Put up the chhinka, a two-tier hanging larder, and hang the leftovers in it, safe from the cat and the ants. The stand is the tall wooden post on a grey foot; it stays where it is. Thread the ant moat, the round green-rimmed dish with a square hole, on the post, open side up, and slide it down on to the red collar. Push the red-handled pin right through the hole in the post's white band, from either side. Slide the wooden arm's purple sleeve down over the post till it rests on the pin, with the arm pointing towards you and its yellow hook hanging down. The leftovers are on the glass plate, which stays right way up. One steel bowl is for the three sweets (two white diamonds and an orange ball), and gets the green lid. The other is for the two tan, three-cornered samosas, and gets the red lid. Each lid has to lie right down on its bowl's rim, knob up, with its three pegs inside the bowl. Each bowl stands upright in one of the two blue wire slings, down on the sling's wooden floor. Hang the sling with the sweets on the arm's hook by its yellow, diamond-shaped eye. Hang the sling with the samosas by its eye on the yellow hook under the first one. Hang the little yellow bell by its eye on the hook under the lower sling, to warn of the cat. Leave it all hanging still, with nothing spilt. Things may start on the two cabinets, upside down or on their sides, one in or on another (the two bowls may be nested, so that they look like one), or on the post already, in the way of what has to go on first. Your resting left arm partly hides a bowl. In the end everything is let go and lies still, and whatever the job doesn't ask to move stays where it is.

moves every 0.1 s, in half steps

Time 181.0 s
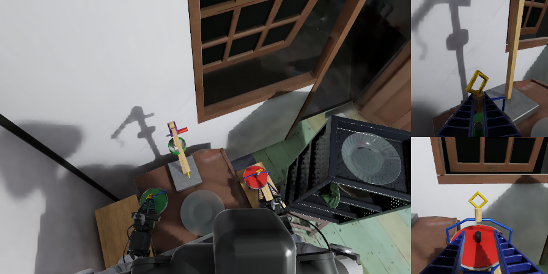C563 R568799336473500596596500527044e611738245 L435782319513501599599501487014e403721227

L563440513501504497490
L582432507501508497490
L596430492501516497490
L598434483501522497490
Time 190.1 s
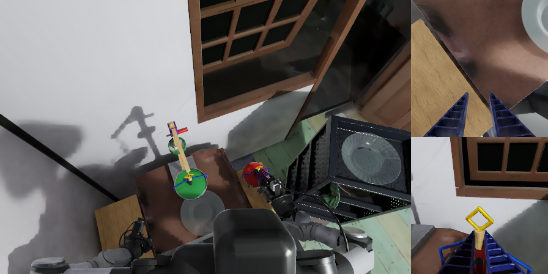C563 R559783350453499588588500547015e620727258 L426811277513587548597499476032e391688235

L472498465489496504500
L460496454484492503500
L446496444480490504500
L468498460486494502500
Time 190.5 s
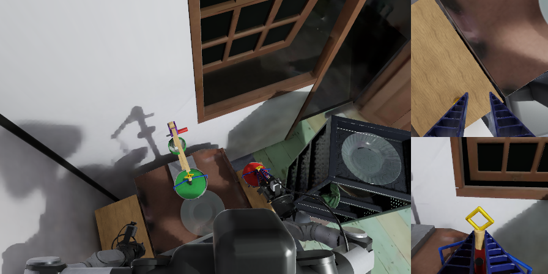C563 R559783350453499588588500547015e620727258 L418811269509592539598498482032e391682236

L467498464489494504500
L462496462489492504500
L460496460489492504500
L468498466490494501500
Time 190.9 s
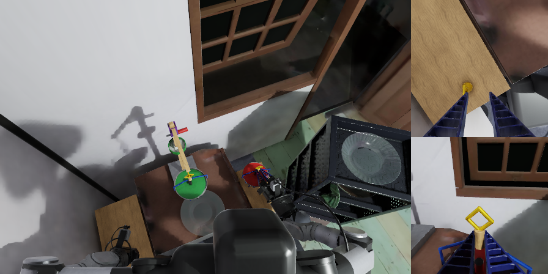C563 R559783350453499588588500547015e620727258 L411810262506594533599499487032e391678236

L474498473490496503500
L485498486
L489498491498498501500
L488498489497498499500
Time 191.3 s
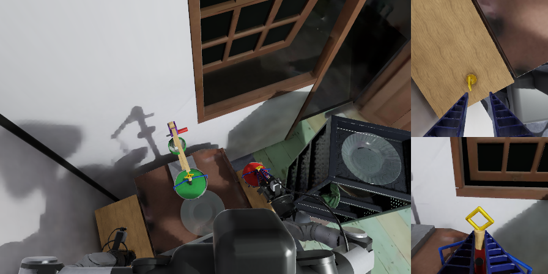C563 R559783350453499588588500547015e620727258 L408809259504595530599499490032e391676236

L485498486494498502500
L489498491
L491498492
L491500490496498501500
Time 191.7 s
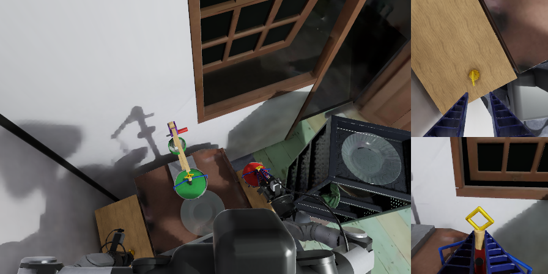C563 R559783350453499588588500547015e620727258 L406809257503596528600499491032e392675236

L489500491
L492498494
L491498492
L494500496
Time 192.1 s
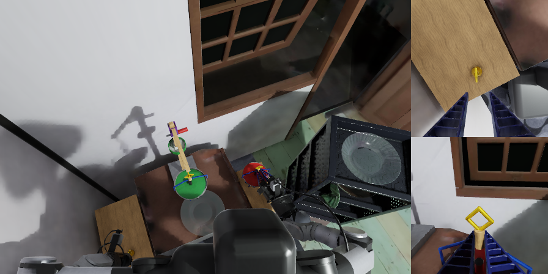C563 R559783350453499588588500547015e620727258 L405809256503596527600500492032e392675236

hold
hold
hold
R483496487
R466492473
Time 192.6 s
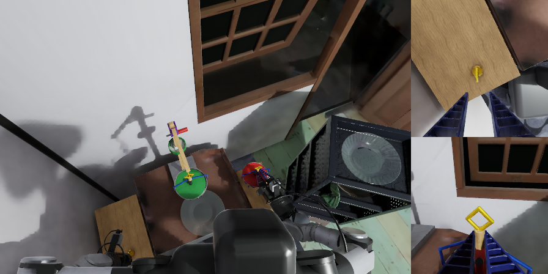C563 R557783349453499588588499547015e619728256 L404809256502596527600500491032e392675236

R441488454
R423484445
R411480440
R412478442
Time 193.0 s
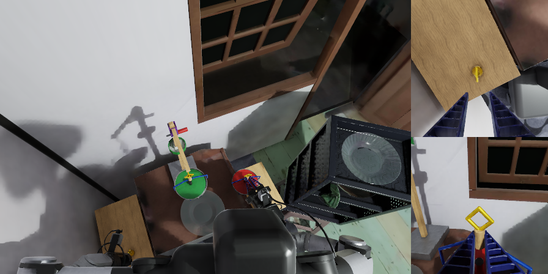C563 R543779338453499588588498547015e618731251 L404809256502596527600500491032e392675236

R407478448497496503490
R405478453497492503490
R402482452499482503490
R401490448498474501490
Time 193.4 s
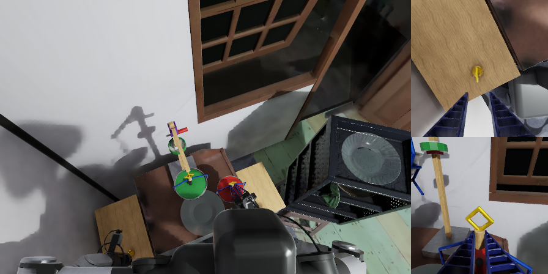C563 R524775328446500584584499554015e614735248 L404809256502596527600500491032e392675236

R406498444497468499490
R408502437498464501490
R415508431498464501490
R418510428500466500490
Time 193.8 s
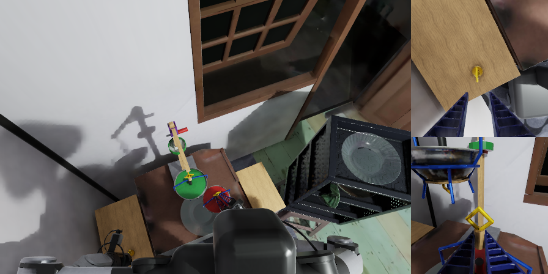C563 R506775315427500568568499573015e612736252 L404809256502596527600500491032e392675236

R422510427500468500490
R426510427497468499490
R444510445497476499490
R458506461500482500490
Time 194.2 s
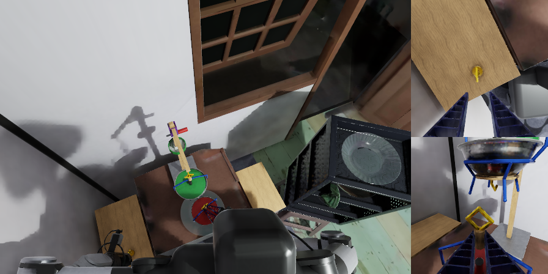C563 R493777303415501553553499585015e609737256 L404809256502596527600500491032e392675236

R478504478500490500490
R491502490e496504495
R497502497
hold
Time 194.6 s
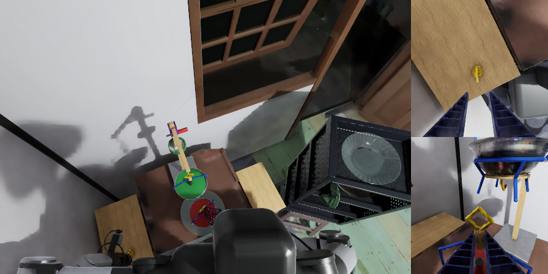C563 R491777301414501551551499586015e608737257 L404809256502596527600500491032e392675236

R497502497
R497502497
R497500497
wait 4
R492504521500502500490
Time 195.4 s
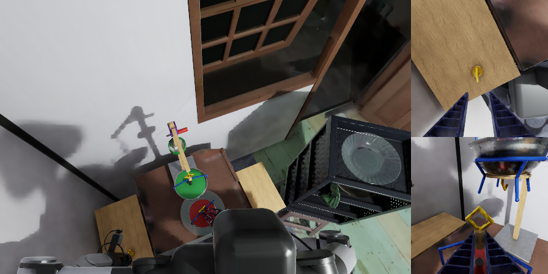C563 R491778301414501551551499586015e607738257 L404809256502596527600500491032e392675236

R486508542500506500490
R484508560502508499490
R482510561502506499490
R481508563502508499490
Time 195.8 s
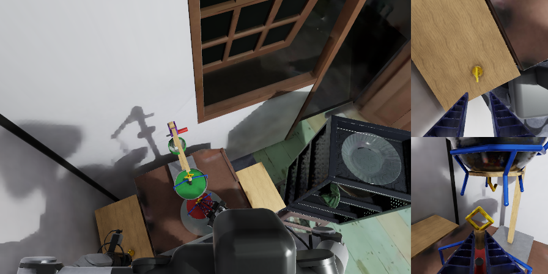C563 R487779312416501555555499584015e601740260 L404809256502596527600500491032e392675236

R481506563502510499490
R480500561500510500490
R478498562500512500490
R479490551502512499490
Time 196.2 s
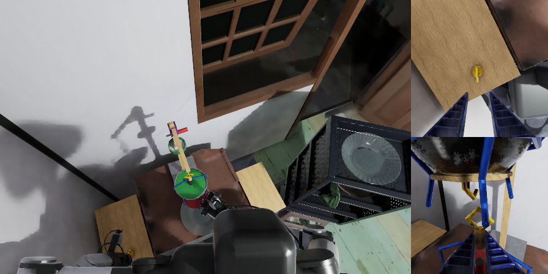C563 R482779324421501561561499579015e594743262 L404809256502596527600500491032e392675236

R482486542502512499490
R488480527500508500490
R488476514
R492470502
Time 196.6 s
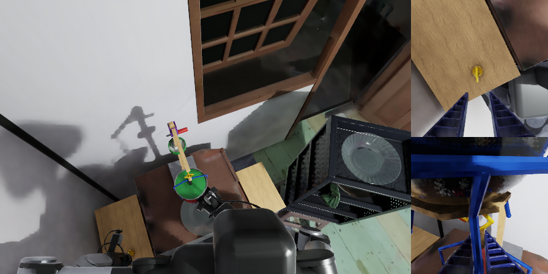C563 R479775328424501565564498576015e590745260 L404809256502596527600500491032e392675236

R494468494
R498480494
R502494499
R506502494
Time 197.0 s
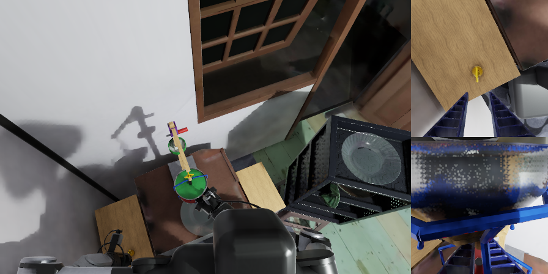C563 R478772327424501564564499576015e591745258 L404809256502596527600500491032e392675236

R508502487
R509502482
R509500482
R507500489
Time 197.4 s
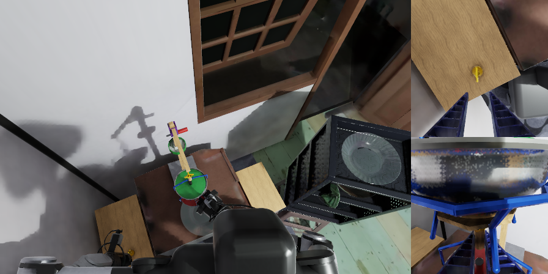C563 R479772324424501564564499576015e592745256 L404809256502596527600500491032e392675236

R506502492
R506504494
R506508492
R505504496
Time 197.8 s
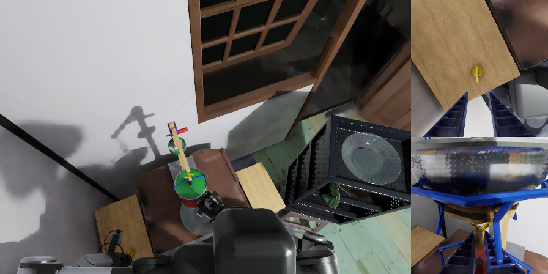C563 R480772322423501564564499577015e593745256 L404809256502596527600500491032e392675236

R504504499
R503506503
R501510504
R501512504
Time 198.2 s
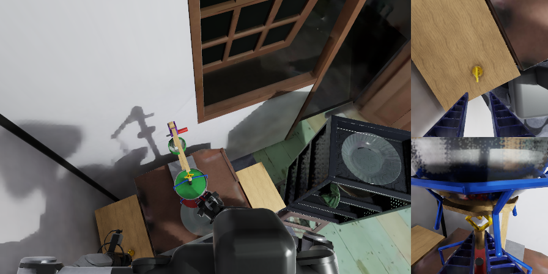C563 R480774322424501565565499576015e593745256 L404809256502596527600500491032e392675236

R499506504
hold
hold
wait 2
R500500500500502500526 L499518504498498501500
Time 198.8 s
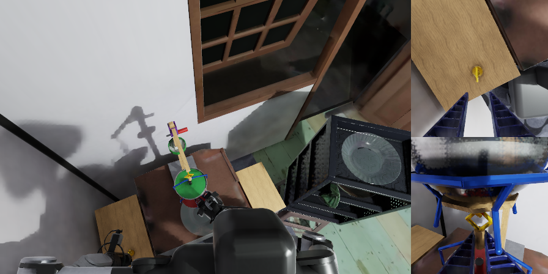C563 R480774323424501565565499576017e593745256 L404810256502597526600500492032e392676236

R500500500500502500526 L499536509
R518500486500500500520 L501548515502498499500
R535502472 L499552515502496499500
R548506459 L498546513
